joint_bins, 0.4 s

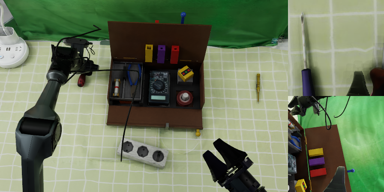R joints 1 44 -13 -61 -50 -24, 221 -146 276, 74 67 1, 15 -18 97, 66. L joints -4 139 -120 0 55 1, 562 274 28, 33 -3 -94, -6 -100 1, 46. Camera 11 9 1027, 42 3 -91, 7 -100 0

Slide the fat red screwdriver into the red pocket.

128 128 128 128 128 128 172 128 132 128 128 124 128 114
